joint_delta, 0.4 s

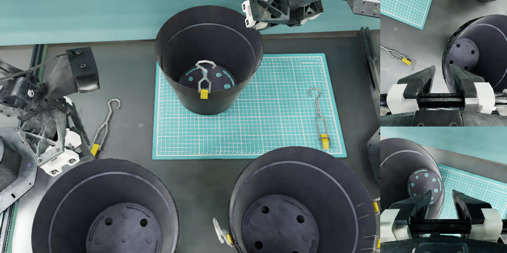R joints -33 -5 19 -11 48 49, 251 -131 199, 38 31 -87, 30 -93 -20, 38. L joints -8 -31 35 -1 65 -32, -41 202 231, -8 -36 -93, -91 -36 22, 27. Camera -275 16 767, 45 1 -89, -1 -100 -2

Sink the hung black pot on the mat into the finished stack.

R500500500499499500501 L476501506507497479501
